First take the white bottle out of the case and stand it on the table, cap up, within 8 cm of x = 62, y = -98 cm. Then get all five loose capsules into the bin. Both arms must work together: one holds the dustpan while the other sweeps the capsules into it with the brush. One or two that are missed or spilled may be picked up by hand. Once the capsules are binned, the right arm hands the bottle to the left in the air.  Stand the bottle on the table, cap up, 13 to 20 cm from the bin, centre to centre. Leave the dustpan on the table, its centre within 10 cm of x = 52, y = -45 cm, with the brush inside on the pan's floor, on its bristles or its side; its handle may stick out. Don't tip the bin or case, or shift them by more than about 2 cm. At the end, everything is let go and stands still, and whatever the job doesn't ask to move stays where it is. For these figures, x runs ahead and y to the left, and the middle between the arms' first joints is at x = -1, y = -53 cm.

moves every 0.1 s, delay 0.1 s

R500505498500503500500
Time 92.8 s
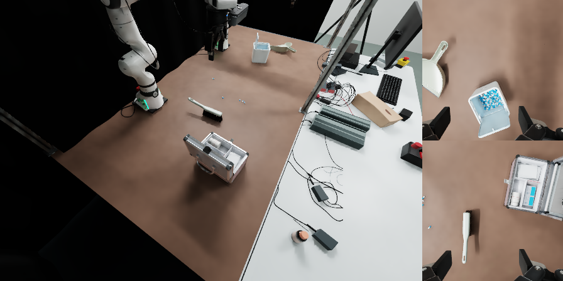C554 R505589423500600496457496410091e405546482 L649602638503600502449503414090e551550703

R500510496500506500500
R501521491500511500500
R502527488500515499500
R502531486500516499495
R502530488500516499495
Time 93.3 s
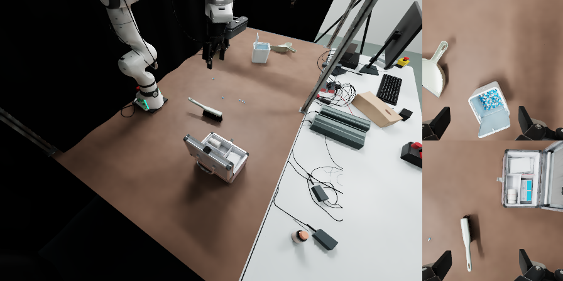C554 R505600418499600496438496421091e405546482 L649602638503600502449503414090e551550703

R502528489500517499493
R502529488500517499500
R501529487501516499500
R502530487501516499500
R503529488500517499500
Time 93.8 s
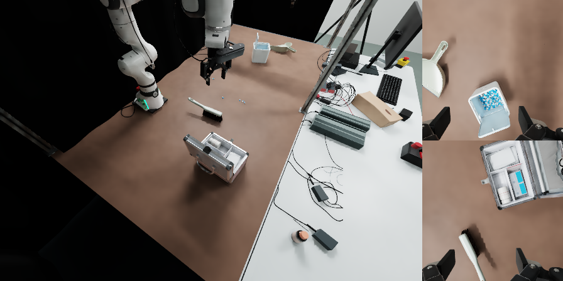C554 R505614412499600497419497442084e406546480 L649602638503600502449503414090e551550703

R503529489500516500500
R502529488500516500494
R501529486500517499494
R502529487500517499494
R502529489500516499500
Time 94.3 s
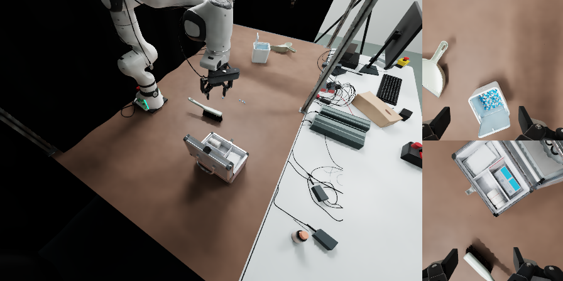C554 R506631405498600498404498474077e411548476 L649602638503600502449503414090e551550703

R503529488500516499500
R502530487500517499500
R501529487500517499500
R502529488500516499500
R502529488500516499494
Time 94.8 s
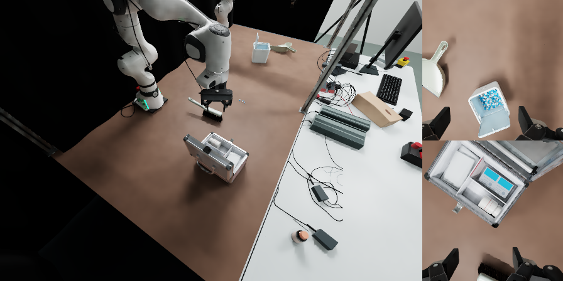C554 R506647398499600498400499505076e416550472 L649602638503600502449503414090e551550703

R502529487500517500494
R503529487500517500495
R503529487501516499500
R503529487500516499500
R502528486500516499500
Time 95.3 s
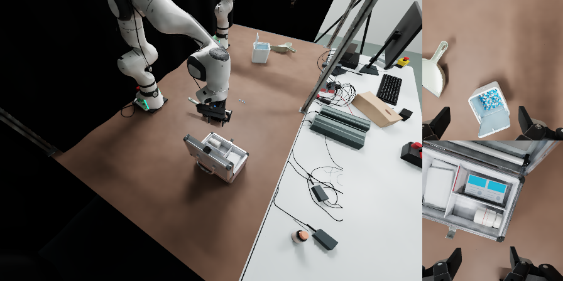C554 R507662391499600500407499536069e422554467 L649602638503600502449503414090e551550703

R503528489500514499500
R502526491500512499500
R501517493500507500500
R502513496500505500500
R502511496500505499500
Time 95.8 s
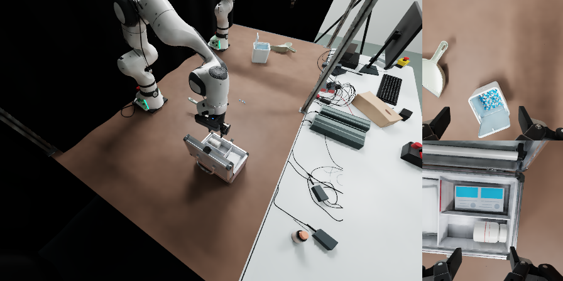C554 R507674387499600500415499553069e427558463 L649602638503600502449503414090e551550703

R501514496500504499500
R501512497
R501508497500502500500
R502504498
R502505498500502500500
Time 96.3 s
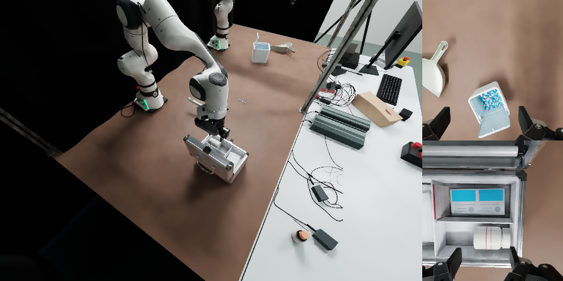C554 R507679386499600500418499557069e430559461 L649602638503600502449503414090e551550703

R502506498500502500500
R501507497500502500500
R501506497500502499500
R501503499
hold
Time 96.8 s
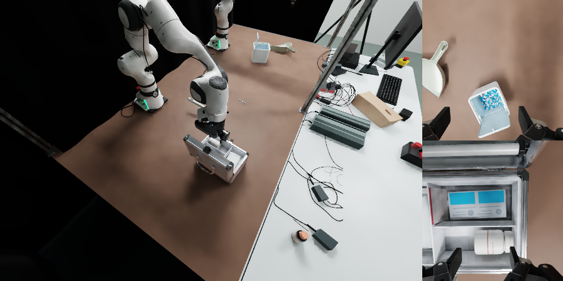C554 R507682385499600500420500560069e431561460 L649602638503600502449503414090e551550703

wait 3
R501502501
R501505501
R502507501
R502508500
R502507500500501500500
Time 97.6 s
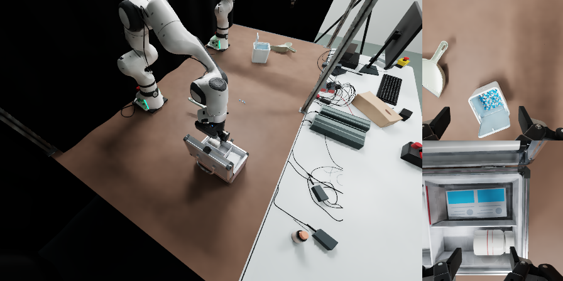C554 R508684385500600500420500560069e432561460 L649602638503600502449503414090e551550703

R501506500
R501507500
R501505500
R501505499
R501505500
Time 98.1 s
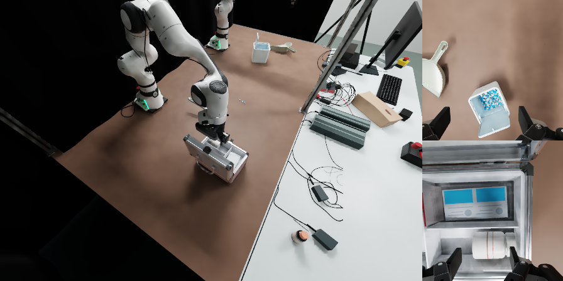C554 R508687385500600500420500560069e433562459 L649602638503600502449503414090e551550703

R501508500
R501509500
R500508499
R500507499
R500500500
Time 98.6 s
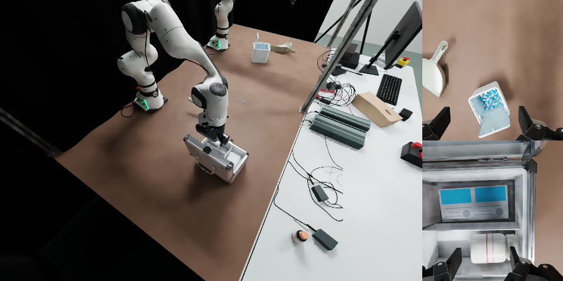C554 R508690386500600500420500560069e434563459 L649602638503600502449503414090e551550703

R500500500
hold
hold
R504501497
R507501494
R511501492
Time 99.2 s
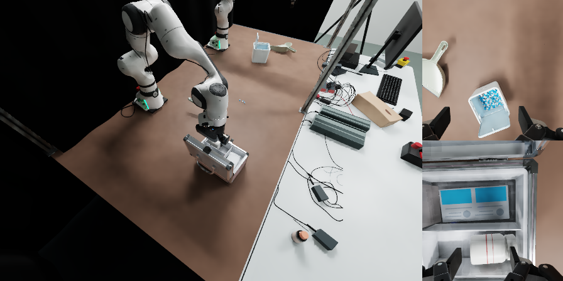C554 R509690384500600499420500560069e435564458 L649602638503600502449503414090e551550703

R511502492
R510502492
R509501493
R506501495
R504501497
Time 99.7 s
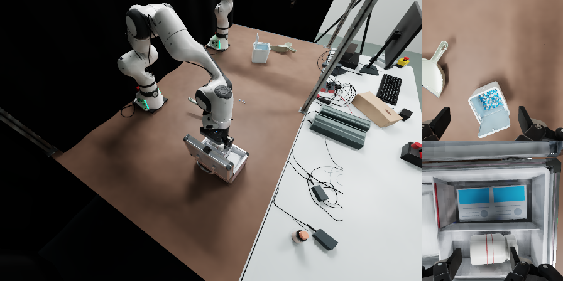C554 R514690381500600500420500560069e437567456 L649602638503600502449503414090e551550703

R502499499
R501496499
R497494502501500500515
R493493505501500500515
R494496504500500500511
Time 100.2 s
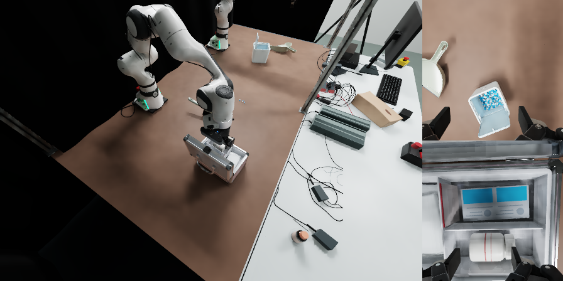C554 R513688381500600500420500560082e437567456 L649602638503600502449503414090e551550703

R498499502
hold
hold
hold
hold
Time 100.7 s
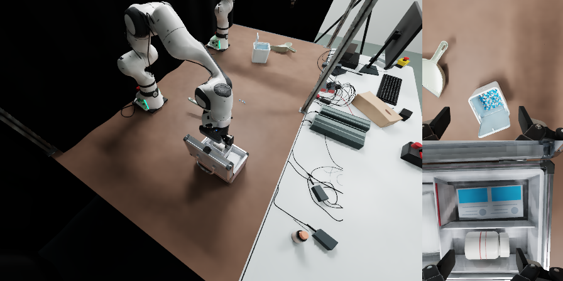C554 R513688382500600500420500560084e436566457 L649602638503600502449503414090e551550703

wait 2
R498502500
R497505500
R497511500
R498515500500500501500
R499513501500500501460
R501508501500500500460
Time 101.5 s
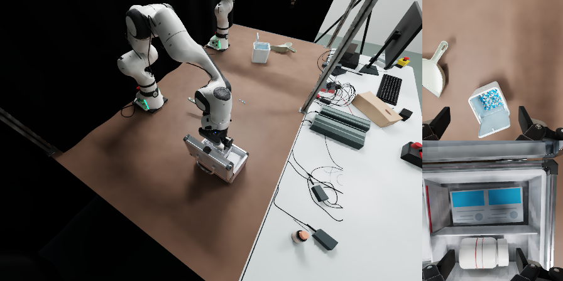C554 R511693382499600500420499561080e437567456 L649602638503600502449503414090e551550703

R501502500500500500460
R500500501500500500460
R500501501500500500460
R500501501500500500460
R500495501500500500460
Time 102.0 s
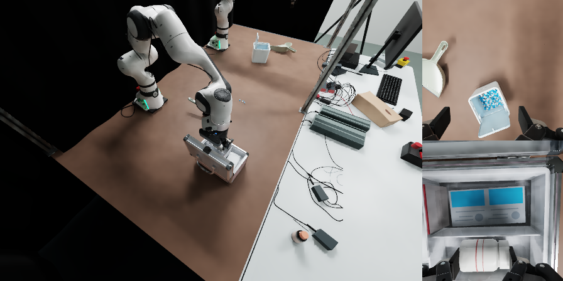C554 R512693382499600500420499560064e438567456 L649602638503600502449503414090e551550703

R500489501
R502468503
R504451505
R508454508
R511471509
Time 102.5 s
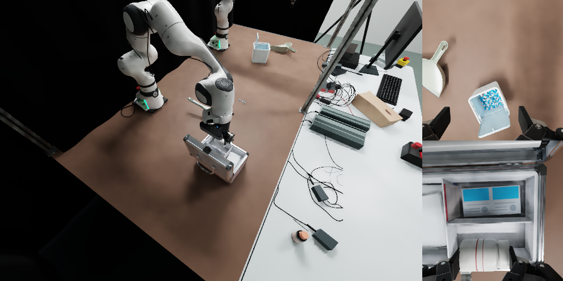C554 R514677383499600500420500560064e435564459 L649602638503600502449503414090e551550703

R508493505
R502498502
R498499499
hold
hold
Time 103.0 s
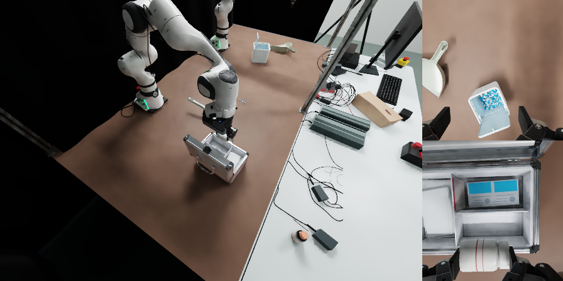C554 R516675384499600499421499561064e434562460 L649602638503600502449503414090e551550703

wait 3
R504500504500498500490
R508500507
R517501514500495500490
R522501517500493500490
R526502519500492500490
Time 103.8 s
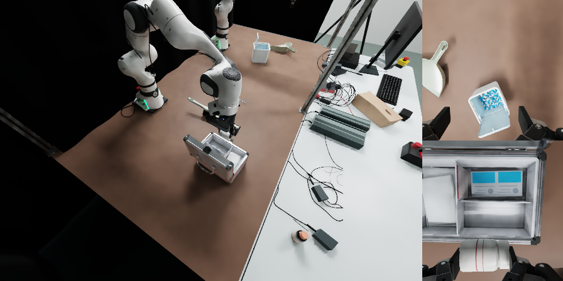C554 R521675389499600500417499556064e435563461 L649602638503600502449503414090e551550703

R525502518500492500490
R525502517500493500490
R525502518500493500490
R526502518500492500490
R525502518500492500490
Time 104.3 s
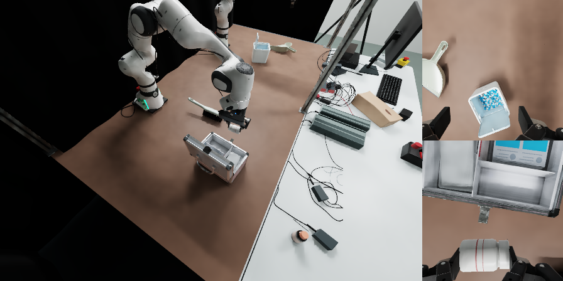C554 R534675400499600500409500543064e440566463 L649602638503600502449503414090e551550703

R525502517500492500490
R525503518500492500490
R522510515500494500490
R518517512500495500490
R514525508500495500490
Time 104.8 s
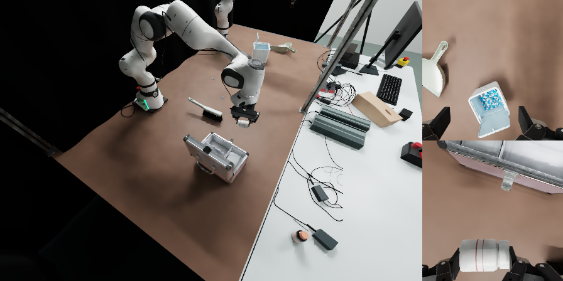C554 R547679410499600500404499529064e447571464 L649602638503600502449503414090e551550703

R514528508500496500490
R513529508500496500490
R513529508500496499490
R513528507500496499490
R513528507500496500490
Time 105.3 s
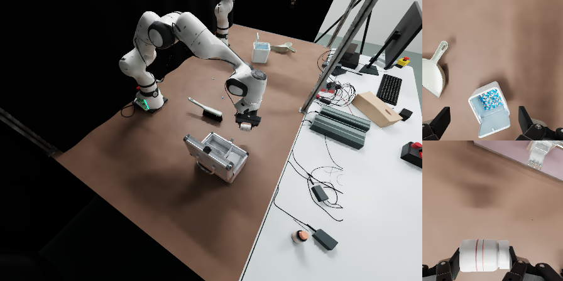C554 R552693415500600500402500522064e452578463 L649602638503600502449503414090e551550703

R509517504
R508515503499498499490
R506514503
R507519505500498500490
R507518504
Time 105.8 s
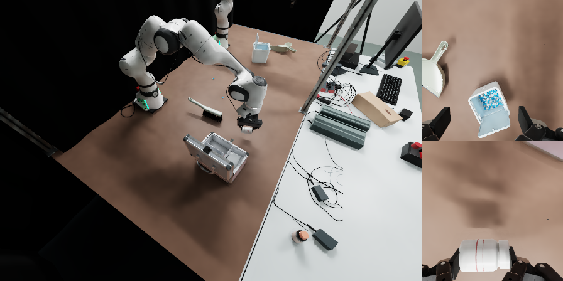C554 R556704418500600500401500517064e457584462 L649602638503600502449503414090e551550703

R506511501
R503508501
R503508502
R504508501
R503506500
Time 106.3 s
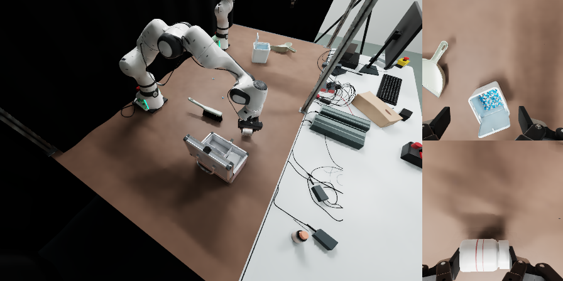C554 R558708419499600500401499516064e459588462 L649602638503600502449503414090e551550703

R503505500
R503507501
R503507501
R502505500
hold
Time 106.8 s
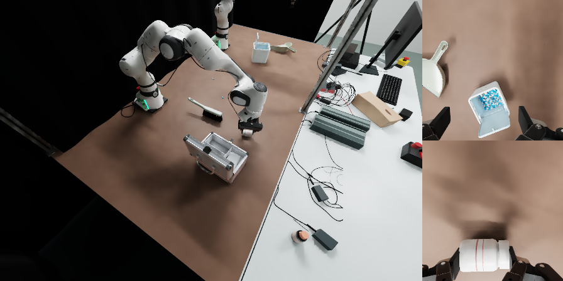C554 R559711419499600500401499516064e460590462 L649602638503600502449503414090e551550703

hold
hold
R500501500500500500522
R500501500500500500522
R500501500500500500522
R500501500500500500514
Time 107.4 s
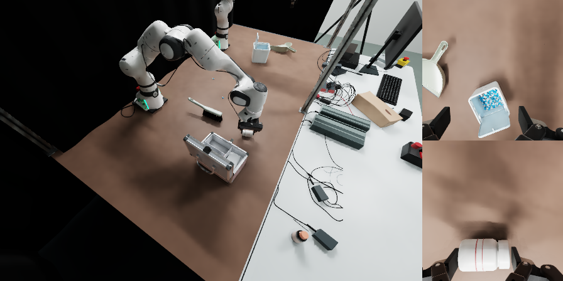C554 R559711419499600500401499516082e460589462 L649602638503600502449503414090e551550703

R501493500
R501486500
R499476500498496499500
R497473501497492498500
R495483502495488496500
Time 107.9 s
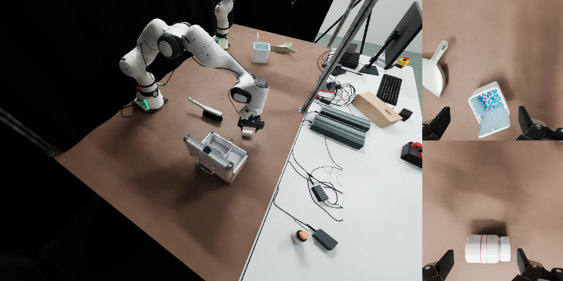C554 R560702419502600498401502510086e458586463 L649602638503600502449503414090e551550703

R495495501493485495500
R496502500492484495500
R496500501493483495500
R496496501493483495495
R495496500493484495495
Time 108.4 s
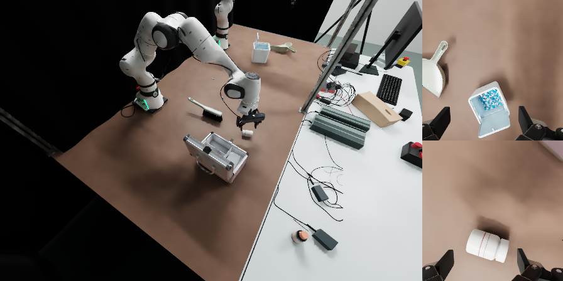C554 R559701419512599488402510482086e454578465 L649602638503600502449503414090e551550703

R496498501493484495500
R497498501493483495500
R496497500493483495500
R495497500493484495500
R496497501493484495500
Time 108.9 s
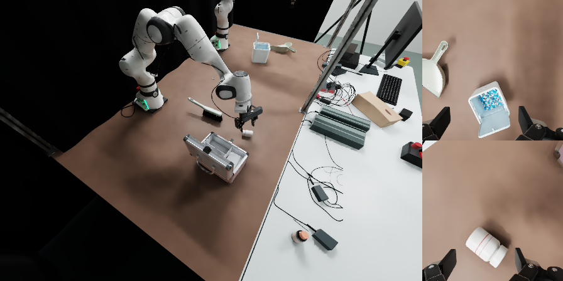C554 R558700419526595481414514451081e450573465 L649602638503600502449503414090e551550703

R496498501493483495500
R496499501493483495500
R496499500493483495500
R496500501493483495500
R496501502494484495500
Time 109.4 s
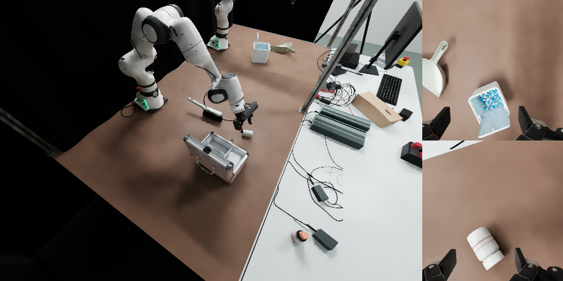C554 R556699419542588479437512423081e447572462 L649602638503600502449503414090e551550703

R496502501494484494500
R497503501493483494500
R497504501493483495500
R498504502493483495500
R498502501494483495500
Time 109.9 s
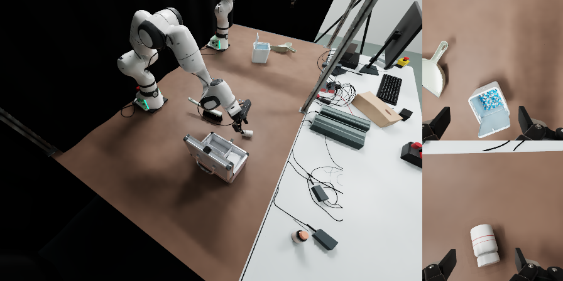C554 R555700420556581484465505406081e444574455 L649602638503600502449503414090e551550703

R497503501494484495500
R497502500495488496500
R499501502497492497500
R501501503499496499500
hold
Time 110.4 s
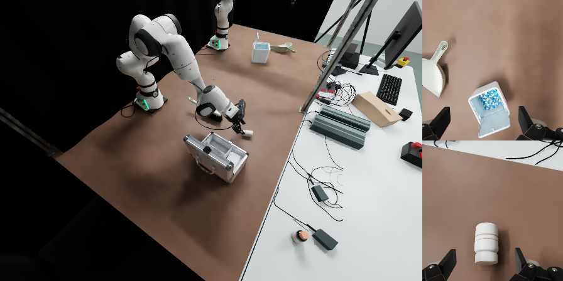C554 R554701420564576490484500401081e443577448 L649602638503600502449503414090e551550703

hold
hold
hold
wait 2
R503504500500500500493
R505508499500500500493
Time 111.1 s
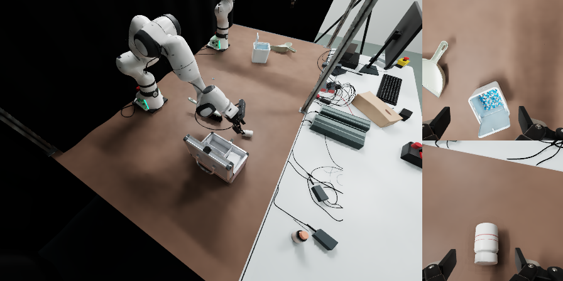C554 R554701420564576490484500401080e443578447 L649602638503600502449503414090e551550703

R510516499499500501488
R513520498499500501494
R514519499500500500493
R512516497
R506509495500501500460
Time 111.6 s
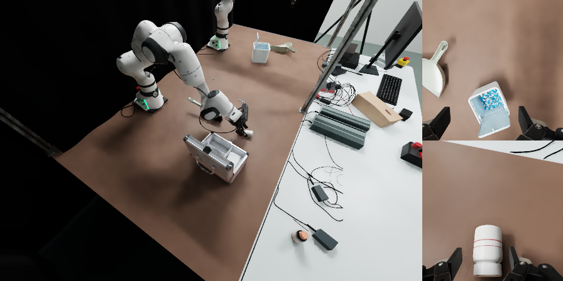C554 R559710420563577490485500401066e448584447 L649602638503600502449503414090e551550703

R505504499500500500460
R503501500499500500460
R501500499500500500460
R500501500500501500460
R499501500500500500460
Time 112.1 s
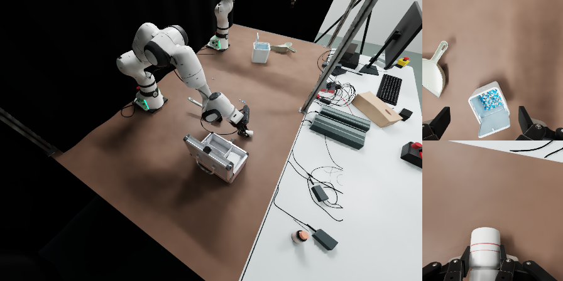C554 R561712419563577490484500401042e449587446 L649602638503600502449503414090e551550703

R498495500500499502460
R496489501501498505490
R493480501501497508490
R493475500501496508490
R495486502501497505490
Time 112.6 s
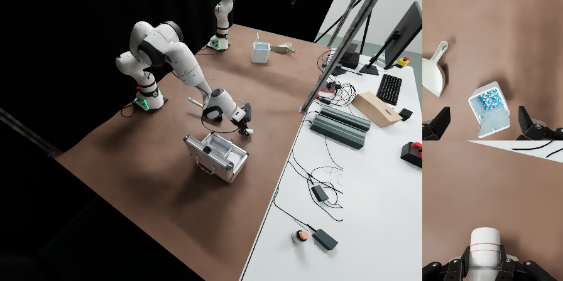C554 R559705419556582492488499401042e444583443 L649602638503600502449503414090e551550703

R498497502
R500503503
R501500502
R500498499
hold
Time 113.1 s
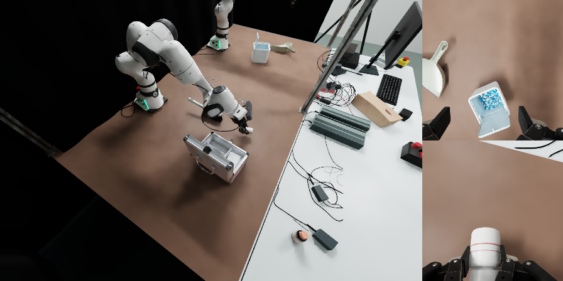C554 R559705420555583494490500401042e440581440 L649602638503600502449503414090e551550703

hold
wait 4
R499500500499499502490
R498500501498497505490
R495500502496494510490
R494499502494491514490
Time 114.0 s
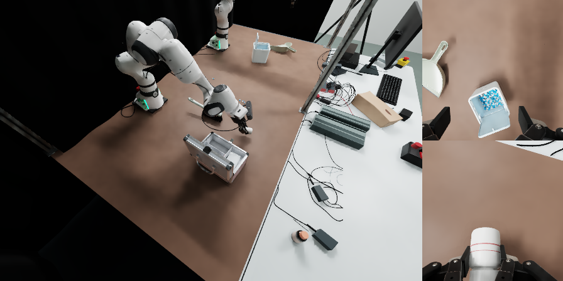C554 R558705420551586493493497400042e439580441 L649602638503600502449503414090e551550703

R493499501493491516490
R494499502493491515490
R494501502494491515490
R493501502494491515490
R494500501493491515490
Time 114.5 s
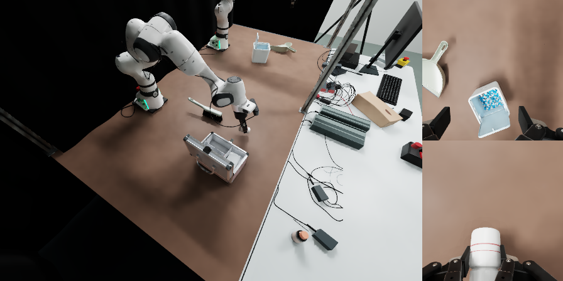C554 R554705421528595489512485402042e440578444 L649602638503600502449503414090e551550703

R494500502493490515490
R494500501493491515490
R494500499494491515490
R495501500494491515490
R494501500493491515490
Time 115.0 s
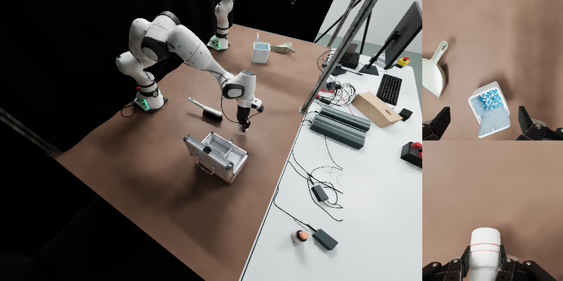C554 R550704423501598478536479409042e447580450 L649602638503600502449503414090e551550703

R494501500493491515490
R494501500493491515490
R495501499493491515490
R495500499493491515490
R494500500493491516490
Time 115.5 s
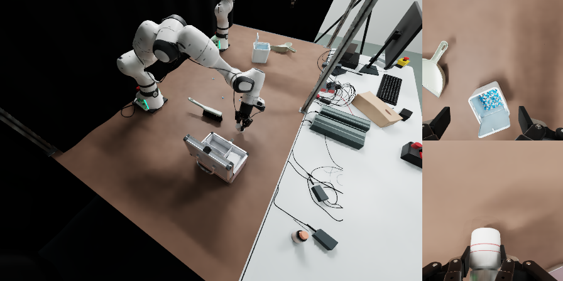C554 R546704424480591464557481420042e455585457 L649602638503600502449503414090e551550703

R494499500493491516490
R495500500493491515490
R495500499493491515490
R494500499493491515490
R494499500493491515490
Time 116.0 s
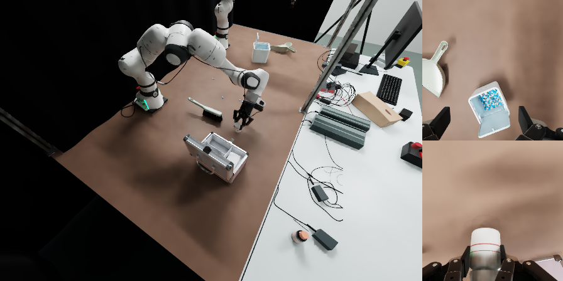C554 R542704425464578448574490433042e462593464 L649602638503600502449503414090e551550703

R495500500494491514490
R495501499494492514490
R497505498496495509490
R499507498498498504490
R500506497
